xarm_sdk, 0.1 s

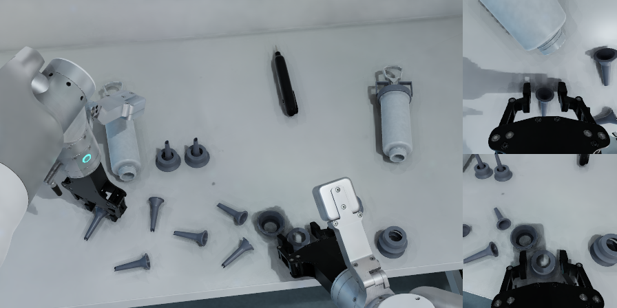R 533 -67 21, 80 29 -53, 35 -94 0, 43. L 603 214 18, 9 -5 -100, -48 -88 0, 33. Camera 110 57 802, 59 -4 -81, -6 -100 0
right.set_servo_cartesian([533.0, -66.7, 20.9, 179.9, -58.1, 20.3])
right.set_gripper_position(515)
left.set_servo_cartesian([602.9, 213.7, 17.7, -180.0, -5.6, -28.8])
left.set_gripper_position(400)

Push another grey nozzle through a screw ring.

right.set_servo_cartesian([533.5, -66.9, 21.1, 179.9, -58.1, 20.4])
right.set_gripper_position(489)
left.set_servo_cartesian([602.2, 213.6, 16.8, -179.9, -5.5, -28.9])
left.set_gripper_position(358)
